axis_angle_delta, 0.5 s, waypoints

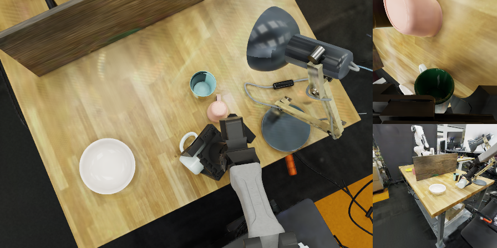R 429 -44 58, 36 33 -87, -84 -29 -45, 69. Camera 388 -4 1135, 13 -7 -99, -48 -88 0

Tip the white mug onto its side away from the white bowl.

position: 0.1 0.3 0.3; rotation: 0.73 -0.62 0.29 1.3; gripper: 2.8
